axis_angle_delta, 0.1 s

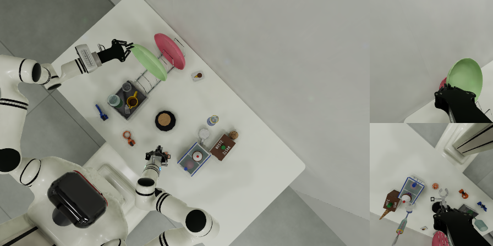R 277 -60 159, 29 20 -94, -58 82 -1, 11. L 516 302 252, 92 -32 -23, -38 -87 -32, 4. Camera 368 -105 1354, 6 4 -100, 68 -73 1

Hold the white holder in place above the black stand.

right position: 0.0 0.0 0.0; rotation: 0.71 -0.66 0.24 0.1; gripper: 0.0
left position: -0.3 -0.2 -0.3; rotation: -0.88 -0.06 -0.47 0.4; gripper: 0.0
